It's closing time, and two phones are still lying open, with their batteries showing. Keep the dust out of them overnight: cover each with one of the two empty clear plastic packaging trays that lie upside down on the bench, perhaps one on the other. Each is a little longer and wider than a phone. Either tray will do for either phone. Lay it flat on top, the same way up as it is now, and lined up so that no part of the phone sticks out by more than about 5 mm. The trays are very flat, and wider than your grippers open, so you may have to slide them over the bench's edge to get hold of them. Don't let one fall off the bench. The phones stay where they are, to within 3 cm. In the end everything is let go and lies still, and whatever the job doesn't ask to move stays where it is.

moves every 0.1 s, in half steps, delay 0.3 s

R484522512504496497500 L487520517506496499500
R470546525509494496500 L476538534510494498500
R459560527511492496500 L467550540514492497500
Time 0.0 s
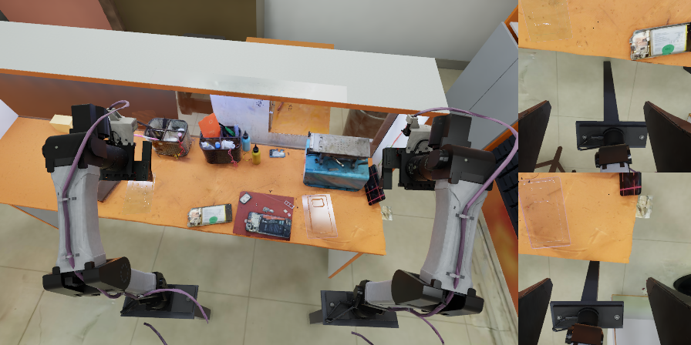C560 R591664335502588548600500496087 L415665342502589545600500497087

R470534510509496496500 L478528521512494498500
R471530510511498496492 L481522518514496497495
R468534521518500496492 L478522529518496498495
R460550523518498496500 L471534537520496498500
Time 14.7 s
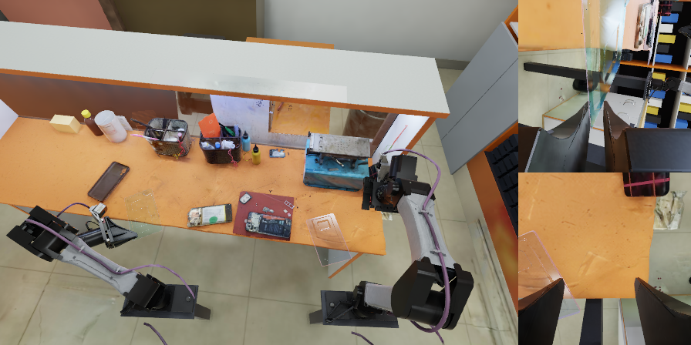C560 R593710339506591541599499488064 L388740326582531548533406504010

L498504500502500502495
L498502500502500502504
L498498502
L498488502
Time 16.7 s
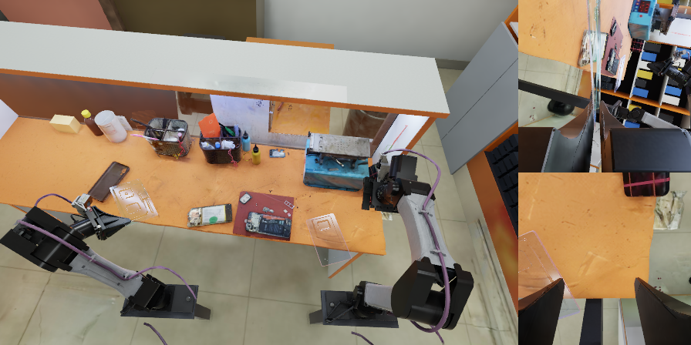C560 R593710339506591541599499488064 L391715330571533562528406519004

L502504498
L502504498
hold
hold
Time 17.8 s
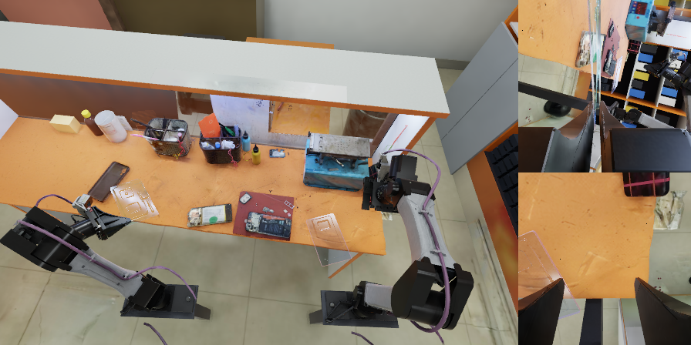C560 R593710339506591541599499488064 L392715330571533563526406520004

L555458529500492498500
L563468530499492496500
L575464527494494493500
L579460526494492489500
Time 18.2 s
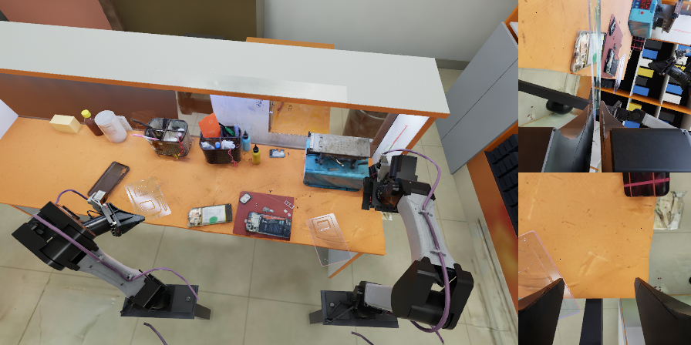C560 R593710339506591541599499488064 L403717333572534561529406519004

L581462526492490489500
L563462515488492484500
L566462511483490479500
L566474515488492484500
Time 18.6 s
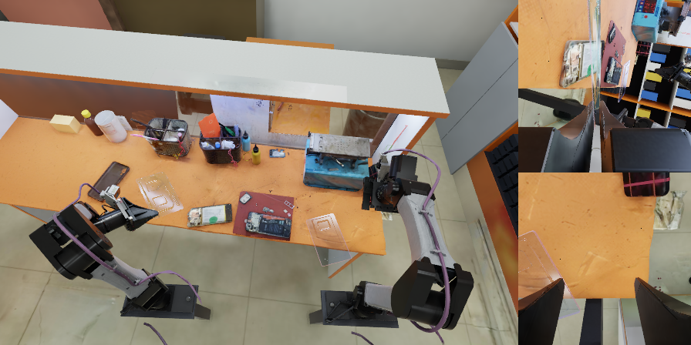C560 R593710339506591541599499488064 L414716338570536562534407516004

L586474513487492486500
L590476510485490485500
L560482504478488484500
L556488505474486485500
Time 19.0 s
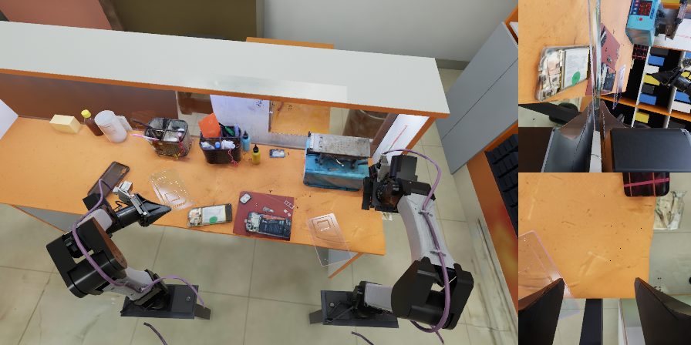C560 R593710339506591541599499488064 L427714341570534563533407513004

L562494512484484491500
L557492510489486494500
L559496508484480491500
L562500514489478494500
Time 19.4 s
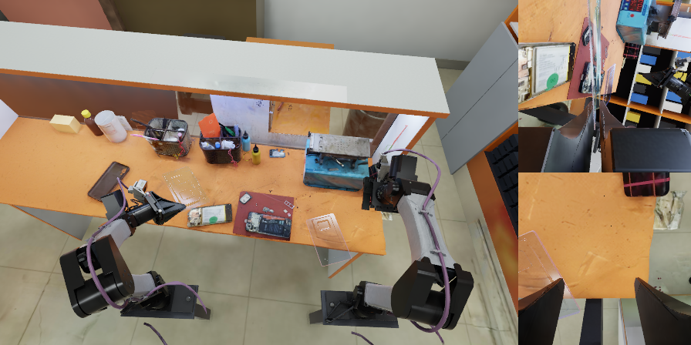C560 R593710339506591541599499488064 L439713342571533562530406516004

L568500514491476494500
L566500515491472494500
L565500517492466493500
L556498521495466495500
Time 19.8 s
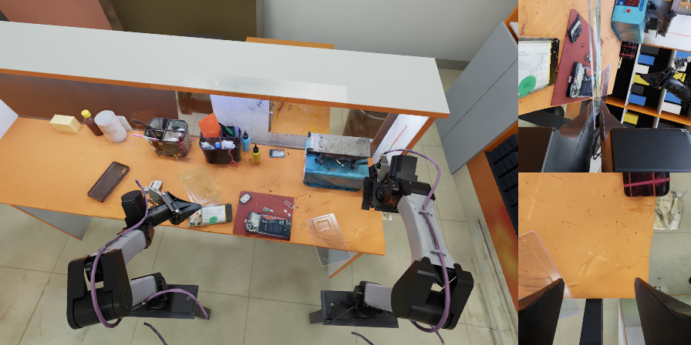C560 R593710339506591541599499488064 L451713341571533562527406518004

L552496522497462495500
L554496523501460494500
L539500522501462496500
L535506521499458496500
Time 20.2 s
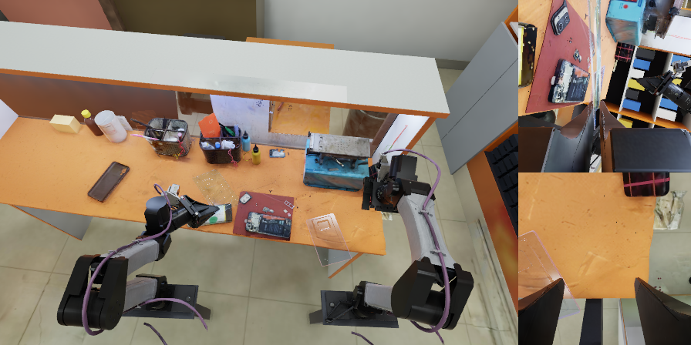C560 R593710339506591541599499488064 L465714340569532565524405521004

L543502518503456495500
L532498518505460495500
L528500515505458495500
L535498511507456494500
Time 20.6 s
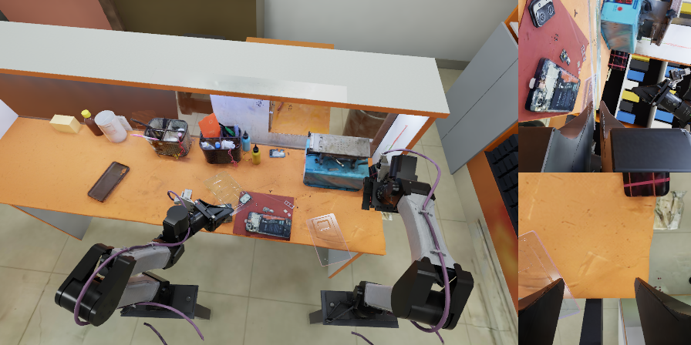C560 R593710339506591541599499488064 L478715338564530571521405521004

L530498508507460494500
L531494510509458494500
L541482510514456491500
L545476509514458489500
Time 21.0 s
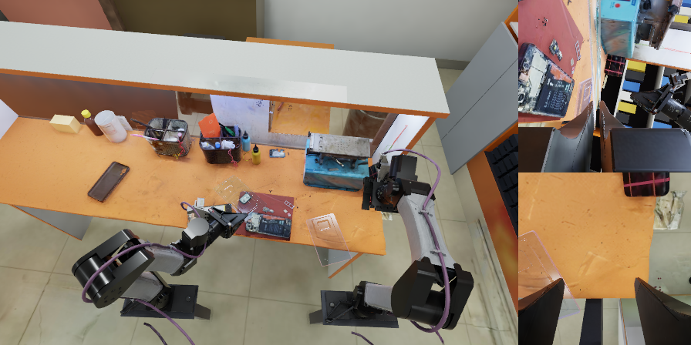C560 R593710339506591541599499488064 L488718334558528577518404522004

L544476507516456488500
L545478501518454486500
L551482491518456488500
L548486486518454488500
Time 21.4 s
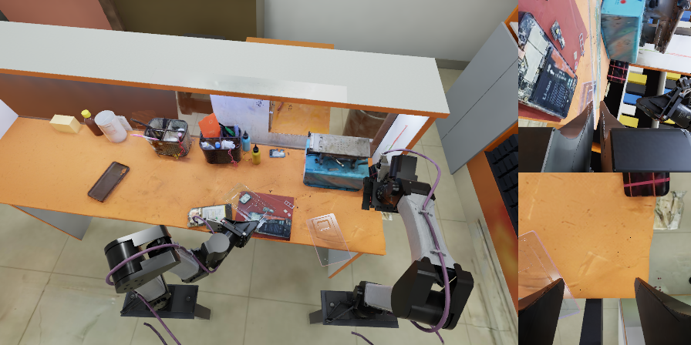C560 R593710339506591541599499488064 L499720329548525584517403520004

L546484484519454486500
L545486480519454486500
L525484491514460487500
L513498495512460489500
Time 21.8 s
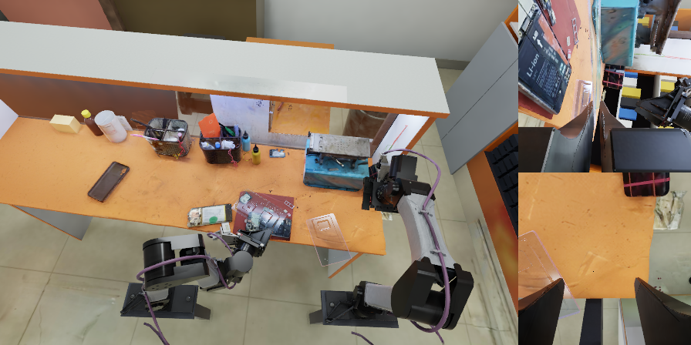C560 R593710339506591541599499488064 L510723323540519590514402514004

L508512500510460490500
L511524494509464492500
L507516494508468490500
L504504497510470488500
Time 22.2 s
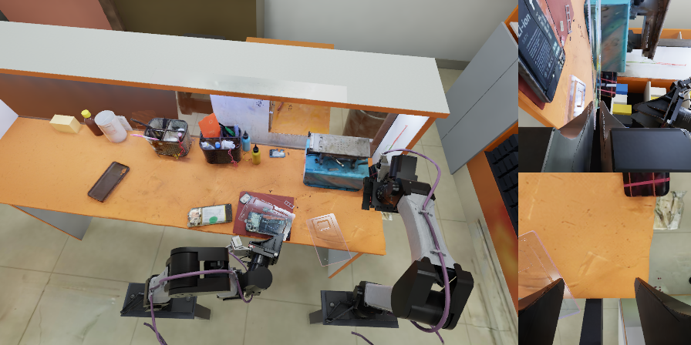C560 R593710339506591541599499488064 L517725319528512595509401509004

L500494500508476488500
L496496503506482491500
L495496505506486489500
L497500505504488491500
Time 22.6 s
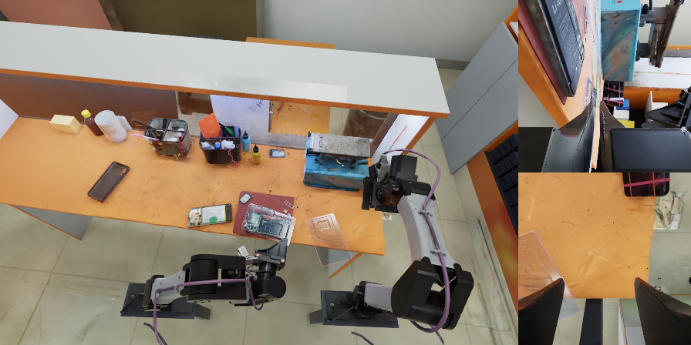C560 R593710339506591541599499488064 L520732317517509598509401508004

L498502502505488495500
L500498502505490493500
L500500502505490493500
L500498502503492495500
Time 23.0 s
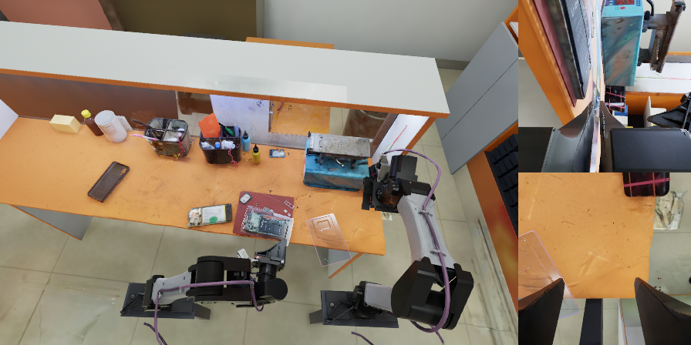C560 R593710339506591541599499488064 L519734318515508598508401507004

L500494502504492497500
L500494502504492497500
L500494502504492497500
L500494500504492497500
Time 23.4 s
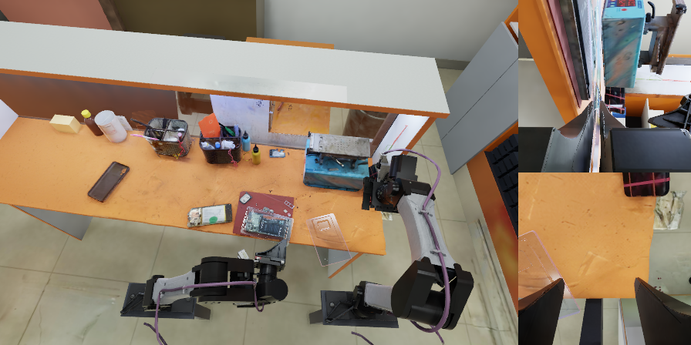C560 R593710339506591541599499488064 L519735318515508599506400507004

L500492500504494497500
L498492500502494498500
L498492500
L500490500
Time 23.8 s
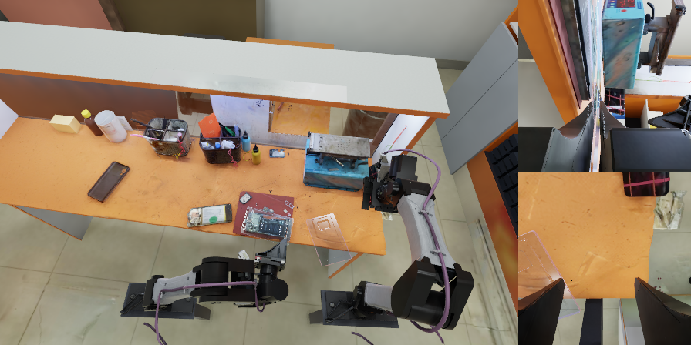C560 R593710339506591541599499488064 L520735318514507599505400507004

L498490500
L500492502
L500492502
L500492500
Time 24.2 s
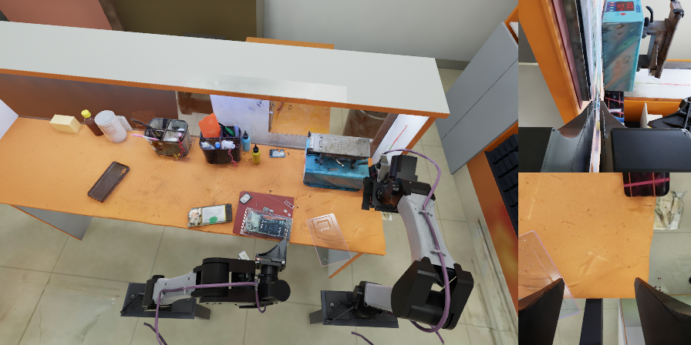C560 R593710339506591541599499488064 L519736318511507599505400506005

L500492500
L500492502
L500494502
L500494500
hold
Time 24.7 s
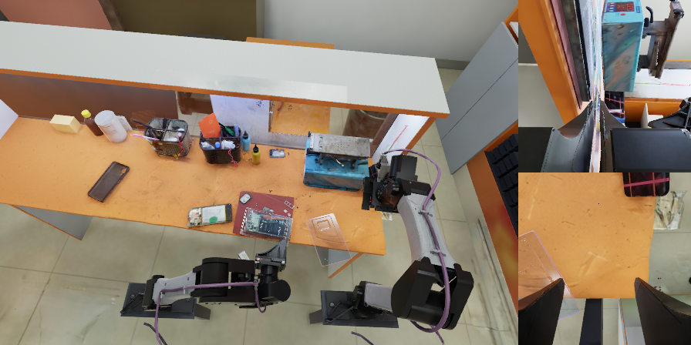C560 R593710339506591541599499488064 L519735318511507599505400506004

hold
hold
hold
hold
